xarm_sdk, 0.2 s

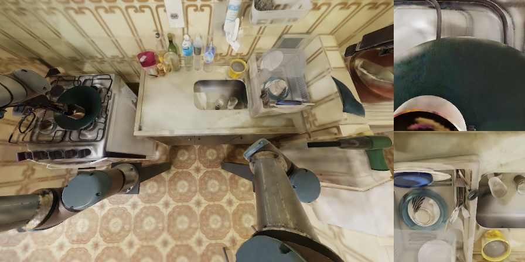R 369 -446 626, 46 -1 -89, 0 100 -1, 87. L 366 725 271, 0 0 -100, -1 100 0, 5. Camera 101 -1 857, 24 -1 -97, -1 -100 1
right.set_servo_cartesian([368.9, -446.2, 626.0, -179.5, 27.7, -179.7])
right.set_gripper_position(849)
left.set_servo_cartesian([365.7, 724.7, 271.3, -180.0, -0.1, -179.4])
left.set_gripper_position(46)

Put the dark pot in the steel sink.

right.set_gripper_position(850)
left.set_servo_cartesian([367.3, 643.6, 290.6, -180.1, -0.1, -179.5])
left.set_gripper_position(0)
